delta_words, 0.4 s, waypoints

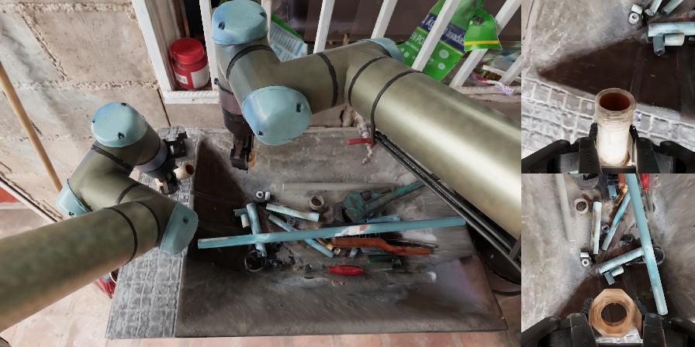R -24 559 391, 0 100 0, -17 0 -98, 46. L -206 686 419, 6 96 27, 23 25 -94, 33. Camera 892, 1 85 53, 100 -2 0

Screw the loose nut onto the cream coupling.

R left 41 near 3 tipaway 0 close 41 L right 35 up 13 near 14 tipaway 8 ccw 13 tipright 22 close 33
